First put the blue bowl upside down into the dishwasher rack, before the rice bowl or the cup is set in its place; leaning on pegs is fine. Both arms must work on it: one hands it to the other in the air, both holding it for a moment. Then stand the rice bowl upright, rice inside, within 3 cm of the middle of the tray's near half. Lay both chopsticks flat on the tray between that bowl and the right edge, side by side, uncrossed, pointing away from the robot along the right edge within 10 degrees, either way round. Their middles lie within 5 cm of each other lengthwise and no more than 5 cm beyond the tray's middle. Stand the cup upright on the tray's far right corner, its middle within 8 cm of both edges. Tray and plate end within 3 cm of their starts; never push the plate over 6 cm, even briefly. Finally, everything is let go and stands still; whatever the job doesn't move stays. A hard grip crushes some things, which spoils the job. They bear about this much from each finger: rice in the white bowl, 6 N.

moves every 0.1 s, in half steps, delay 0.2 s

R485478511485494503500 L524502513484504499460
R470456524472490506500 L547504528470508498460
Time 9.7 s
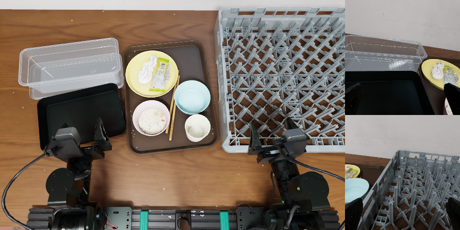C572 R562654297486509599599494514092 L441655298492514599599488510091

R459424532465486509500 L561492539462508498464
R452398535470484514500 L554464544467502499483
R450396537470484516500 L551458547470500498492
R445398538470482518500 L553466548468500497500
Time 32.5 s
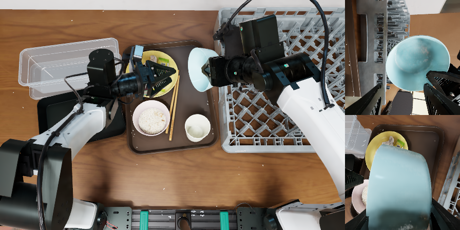C572 R526645330459578547590526535049 L499650328592522532522402503045

R554498466522484453490 L502518449543520540525
R554500464522484452490 L508518453544518542507
R550498463522482452490 L513520456542518541500
R549498461522482452490 L513522458540518543500
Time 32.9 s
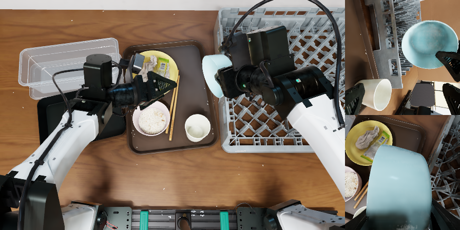C572 R534645325473580553590503543049 L497651318590535527539409487089

R550498463522482452490 L511526457536516544500
R550500463522484452490 L509528457536516544500
R550498467522484452490 L509526459536514544500
R550496467522484452490 L505532458531514545500
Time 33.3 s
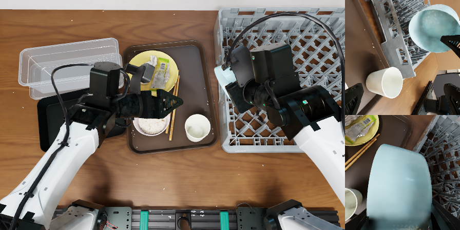C572 R542646319487580559584477550049 L500651309584547526553423466091

R552496468522484452490 L503538456529512547500
R552498468522484452490 L501542455527510548500
R551500470522484452490 L499544455527510548500
R549502469520484451490 L497550454524508550500
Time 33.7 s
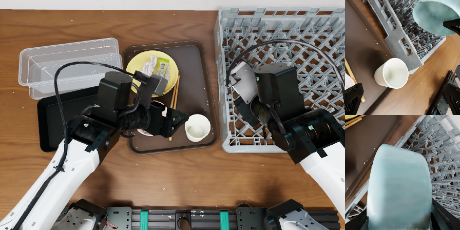C572 R549646315498576565573457553049 L502650302578556528562440449091

R551506470520484451490 L497558456524508550500
R551508470521484449490 L494564458524508552500
R551514472519484449490 L496576471524506552500
R550516474517486448490 L495584483524504552500
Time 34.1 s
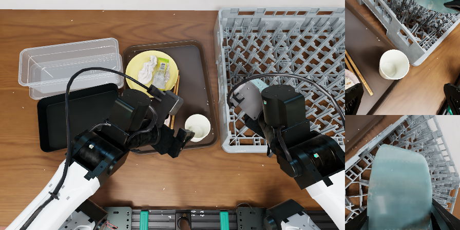C572 R557647309510566575554433551049 L505650292568566533566465434091

R548520477514488452490 L495594503520502549500
R545520481513490456490 L496594518518500542500
R540518486510492461490 L496594520511500537500
R529514490506494473490 L490580508504500531500
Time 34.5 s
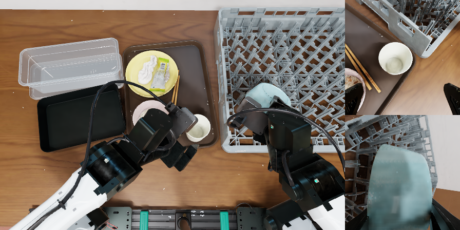C572 R564649306517554582533418547049 L508656289558571540566488426091

R524514491504496478490 L488562500499498522500
R522514490503498484490 L487550495498498518500
R522516490505498487490 L489548494495498515500
R520514492504498489490 L489546492495500515500
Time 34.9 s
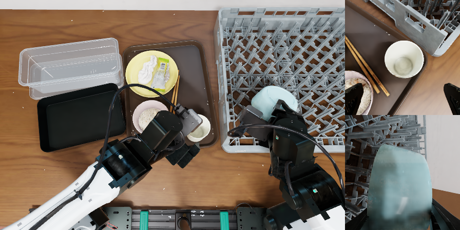C572 R568652304521548585519413545049 L508661292551574544567498426091

R518514492504498491490 L489546492493500513500
R514514493504496493490 L489546492493500513500
R512514492503494495490 L492546490493500513500
R507514495501494496490 L492546490493500513500
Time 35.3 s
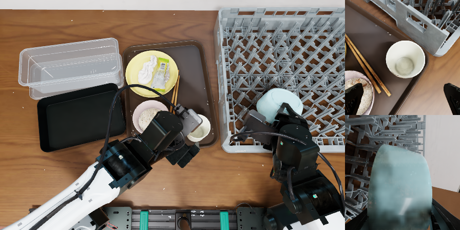C572 R572653303525545586514411543049 L508661292551574544567499426091

R500510498500494498490 L490546490493500513500
R494506499 L490546490493500513500
R494508499 L489546492493500513500
R494508499 L491546492493500513500
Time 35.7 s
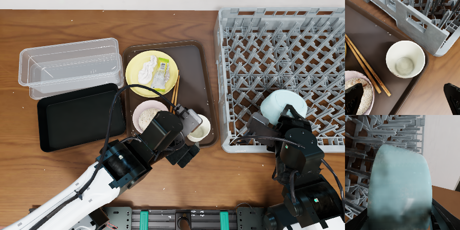C572 R574654302526543586511410542049 L508661292551574544567499426091

R494506499 L492546490493500513500
R494506499 L492546490493500513500
R494506499 L491546492493498513500
R494506499 L491546492493498513500
R494506501 L492546490493500513500
R494506501 L492546490493500513500
R496504499 L492546490491500512500
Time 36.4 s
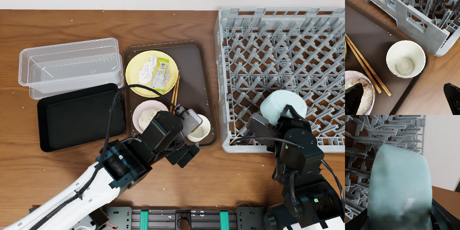C572 R574654302526543586510410542049 L508661292551574545567499426091

R496504499 L492546490493500513500
R496504499 L492546490493500513500
R496504499 L492546490491500512500
R496504499 L492546490491500512500
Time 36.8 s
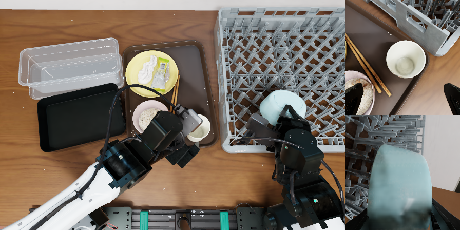C572 R573654302525543587510410542049 L508661292551574545567499426091

R498504500 L492546490493500513500
R498504500 L492546490493500513500
R496504499 L492546490491500512500
R498504500 L492546490491500512500
R498504500 L492546490493500513500
R498504500 L492546490493500513500
R498504500 L492546490491500512500
R498504500 L492546490491500512500
R498504500 L492546490493500513500
R498504500 L492546490493500513500
L492546490493500513500
L492546490491500512500
L492546490491500512500
L491538492494500511500
R500506500 L493532493496500509500
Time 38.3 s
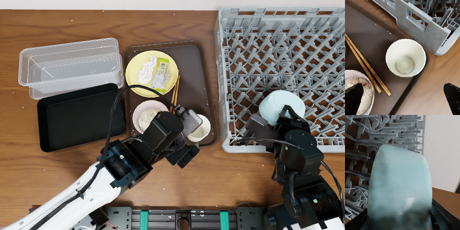C572 R573655302524543587510410542049 L508662292550575544567499426091

R502512500 L493532493496500509500
R502516500 L493532493494498509500
R502518500 L493530494494498509500
R502518502 L493530493494500509500
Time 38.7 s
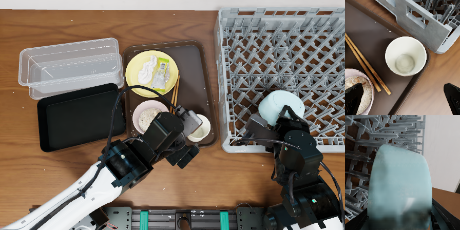C572 R573656302524543587511410541049 L508663292549575544567499426091

R500516500 L493528493494500507500
R500518500 L493528494496500507500
R500520502 L493528493494500507500
R502522502 L493528493494498509500
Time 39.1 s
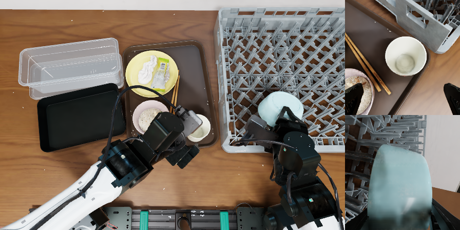C572 R573657303524542588511409541049 L508663292549575544567499426091

R502524500 L493528494494498507500
R502524500 L493528494496498507500
R500518500 L493528494494498507500
R500520500 L493528494494498507500
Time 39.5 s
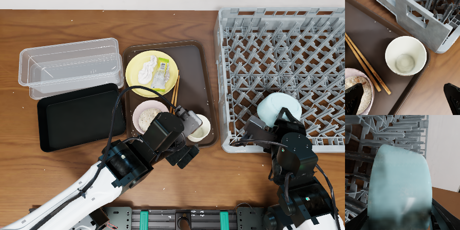C572 R574660303524542588512409540049 L508663292549575544567500426091

R500520500 L495526495494500507500
R500522500 L493526493494500507500
R500524500 L495526493494498507500
R500522500 L495526495494500507500
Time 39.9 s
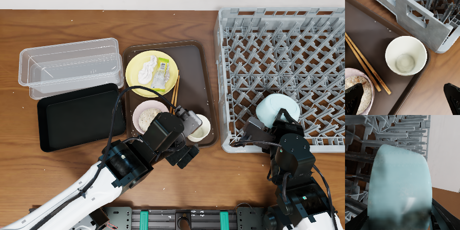C572 R574663303524542588512409540049 L508663292549575544567500426091

R500520498 L495526495494500507500
R500518498 L495526495494500507500
R500520500 L495526495494498507500
R500522500 L495526493494500507500
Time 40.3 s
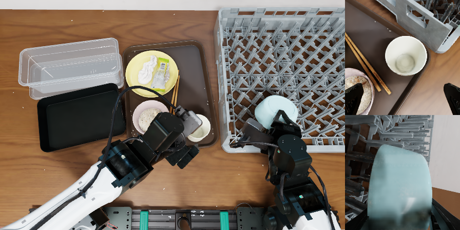C572 R574666303524542588512409540049 L508663292549575544567500426091

R500524498 L493524494496498507500
R500524498 L495522495497498505500
R500518498 L493522494497498505500
R500520498 L495520495497500505500
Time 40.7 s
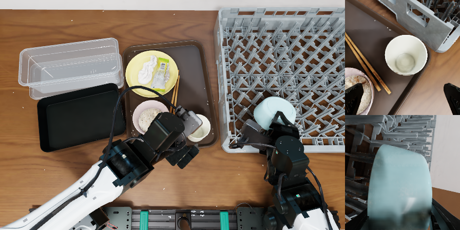C572 R574668303524542588512409540049 L508664292548576543567500426091

R500520498 L495518495497500505500
R500522498 L495518495497498505500
R498524498 L497518495497498505500
R498524498 L497518495497500505500
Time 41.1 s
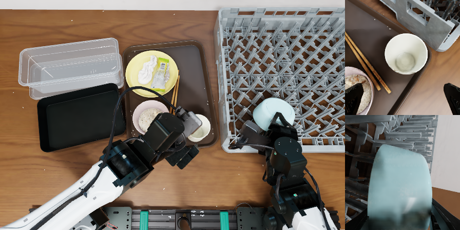C572 R574671303524542588512409540049 L508665292548576543567500426091

R498520498 L495518495497498505500
R498520498 L495518497497498505500
R498518498 L495518497497498505500
R498522498 L495518497497498505500
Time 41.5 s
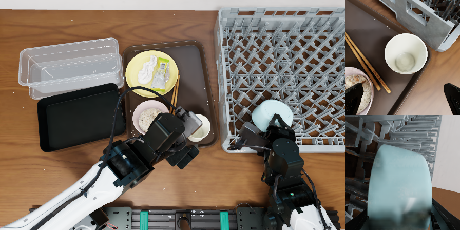C572 R574674303524542588512409540049 L508665292548576543567500426091

R498524498 L495518495497498505500
R498526498 L497518495497498505500
R500500500500500500490 L497516495
R500500500500500500490 L495516497
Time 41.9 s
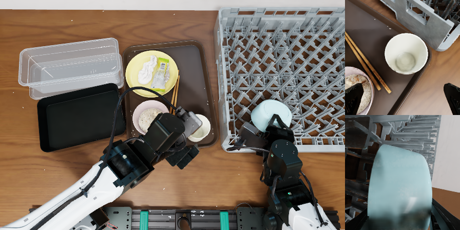C572 R574675303523540589512408538049 L508665292548576543567500426091

L495514497
L495514497
L495514497
L495514497
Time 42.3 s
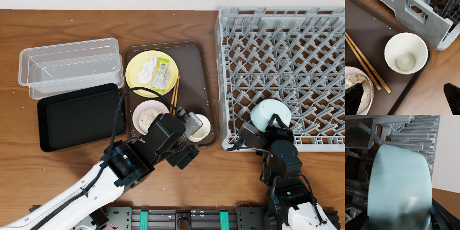C572 R574675304523540589512408538049 L508665291548577543567501426091

R500500500500500500540 L511536508
R500500500500500500540 L527556520
R500500500500500500535 L535572528
R500502500498500500506 L536574526
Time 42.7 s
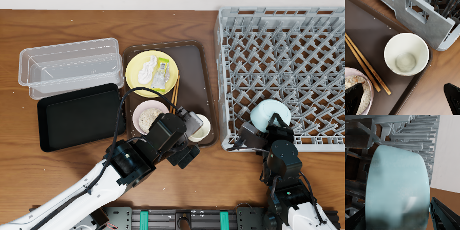C572 R574675304523540589512408538071 L509667293547577543567501426091

R494498470 L536568526
R486492442 L534564523
R487478454508502502500 L521544517
R496448471512508502500 L520530514
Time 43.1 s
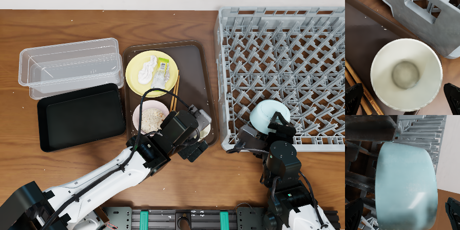C572 R573677300522544587510410543091 L515679298546578543567501425091

R504442472504510501500 L523520517
R502406490510508502500 L520512514
R502382511519510508500 L516502510
R505400513513508505500 L516488510
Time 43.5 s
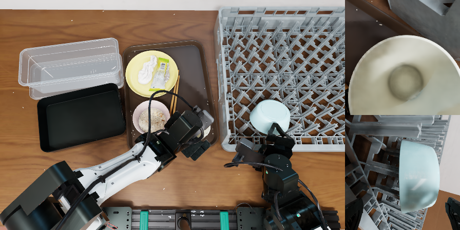C572 R571674293521545587508411544091 L517687300545579542567501425091

R505436507507506504500 L516484510503500495500
R503450505 L514486511503500495500
R505452503 L514486511501498494500
R505448505 L514486509
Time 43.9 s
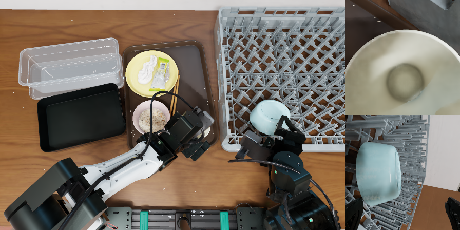C572 R571662294522541589511409539091 L518688300544580541567501425091

R503450505 L514486509
R501456504 L514486509
R501460504 L514486511
R499460504 L514486511
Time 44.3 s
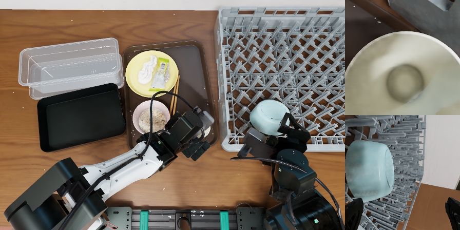C572 R571657295523540589512409539091 L518688300545579541567501426091

R499462504 L514486509
R497464504 L514486509
R497470504 L514486509
R497476504 L514486509
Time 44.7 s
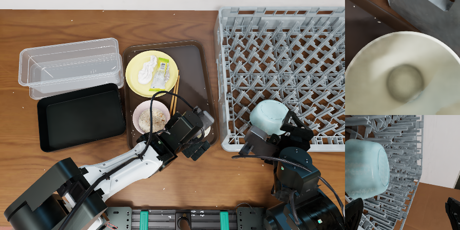C572 R572655295524540588512409538091 L518688300545579541567501426091

R498478502 L514486509
R498478502 L512488509
R498478502 L509492506
R498476502 L505496503
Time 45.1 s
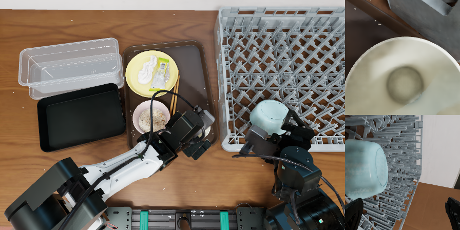C572 R572654295524540588513409538091 L518687300545579542567501426091

R498478502 L504498501
R498478502 L504496503
R498478502 L504496503
R498476502 L504496501
R498478502 L504496503
R498480502 L504496503
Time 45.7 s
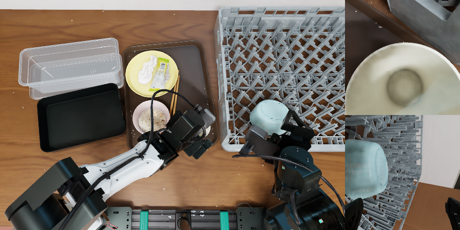C572 R572654295524540588513409538091 L519687301545579542568500426091

R498486502 L504496501
R498486502 L504496503
R498486502 L504496503
R498486502 L504496501
R498486502 L504496503
R498490502 L504496503
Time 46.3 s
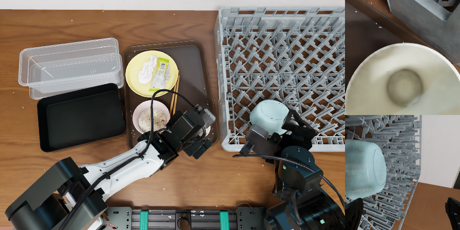C572 R572653295524540588513408538091 L519687301545578542568500426091

R498496500 L504496501
R500498500 L504498501
L504498501
L504498501
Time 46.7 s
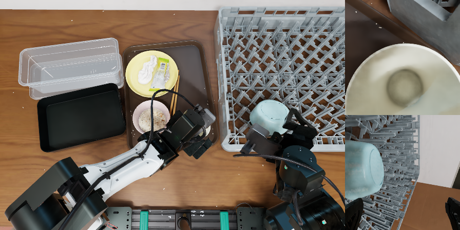C572 R572651295524539589513408537091 L519686301546578542568500426091

L504498501
L504498501
L504496501
L502496500
L502498500
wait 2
L500500500500502500475
L500498500500500500475
L500498500500500500487
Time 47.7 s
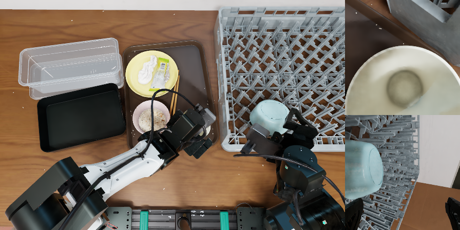C572 R572651295524539589513408537091 L519686301546578542568500426085

L500500500500500500493
L500500500502500500493
L500498500500500500493
L512464511505500495490
L523428519508498489490
L519396526508494489504
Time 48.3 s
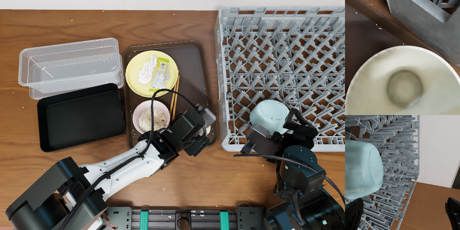C572 R572651295524539589513408537091 L519686301546578542568500426073

L510374529508490489500
L502388551508486491500
L495412574507486493490
L485446570505486497504
